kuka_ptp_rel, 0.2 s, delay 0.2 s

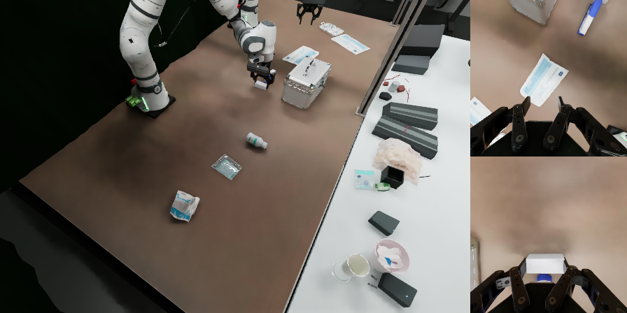R joints 46 36 0 -113 -1 149 136, 419 -84 13, 0 0 -100, -100 -2 0, 75. L joints 2 0 -25 -129 1 130 45, 484 334 220, 0 0 -100, -93 -37 0, 62. Camera 860 -1137 868, -29 50 -81, 86 51 1

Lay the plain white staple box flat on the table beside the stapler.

R: PTP_REL {A1 -0.05, A2 -0.09, A3 0.03, A4 -0.17, A5 -0.04, A6 0.10, A7 0.02}
R: GRIP(39.5)
L: GRIP(62.4)
